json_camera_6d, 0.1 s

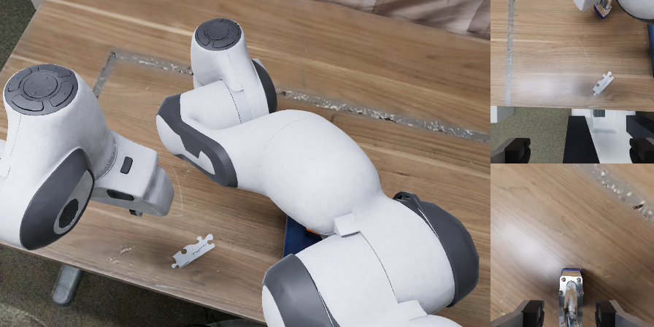R -45 -76 1117, -2 40 91, 93 -34 17, 39. L -194 52 818, 1 44 90, 97 21 -11, 75. Camera 1038, 0 -44 -90
{"right": {"position": [-0.045, -0.076, 1.117], "rotation": [-0.377, -0.850, 0.368, 0.926, -0.338, 0.169], "gripper": 0.039}, "left": {"position": [-0.194, 0.052, 0.818], "rotation": [0.241, -0.871, 0.428, 0.970, 0.212, -0.115], "gripper": 0.075}}

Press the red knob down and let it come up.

{"right": {"position": [-0.043, -0.090, 1.081], "rotation": [-0.376, -0.849, 0.371, 0.926, -0.336, 0.169], "gripper": 0.040}, "left": {"position": [-0.194, 0.052, 0.818], "rotation": [0.241, -0.871, 0.428, 0.970, 0.213, -0.115], "gripper": 0.078}}
